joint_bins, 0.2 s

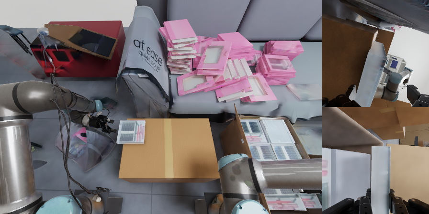R joints -2 -36 85 -71 -93 -91, 101 -704 -67, -2 93 -38, 0 38 93, 30. L joints 102 -29 92 -60 -154 -103, 438 289 -67, -23 -97 3, 29 -4 96, 87. Camera 67 -28 778, 53 2 -85, 2 -100 -1

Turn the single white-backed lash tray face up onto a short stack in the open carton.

128 129 128 127 128 128 1 125 131 124 124 133 144 197
